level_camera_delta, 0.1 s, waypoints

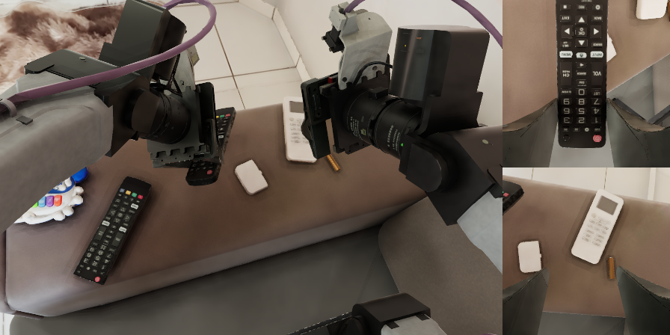R 170 403 293, -26 63 73, 90 -12 42, 68. L -1 467 253, 44 82 37, 89 -46 -3, 46. Camera 578, 13 88 45, 99 -15 0

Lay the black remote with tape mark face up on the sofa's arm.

R522483507485529506501 L487507492527503529484
